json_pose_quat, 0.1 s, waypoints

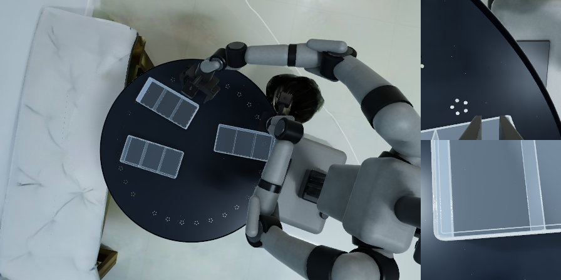R 546 -158 77, 15 57 -81, 97 -26 0, 89. L 248 -147 82, -8 -18 -98, -100 1 8, 9. Camera 419 40 1216, 2 -5 -100, -94 -34 0
{"right": {"position": [0.546, -0.158, 0.077], "rotation": [0.191, -0.753, -0.579, -0.247], "gripper": 0.089}, "left": {"position": [0.248, -0.147, 0.082], "rotation": [0.091, 0.704, -0.704, 0.036], "gripper": 0.009}}

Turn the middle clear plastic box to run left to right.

{"right": {"position": [0.546, -0.158, 0.076], "rotation": [0.192, -0.753, -0.578, -0.247]}, "left": {"position": [0.249, -0.149, 0.082], "rotation": [0.090, 0.707, -0.700, 0.042], "gripper": 0.010}}
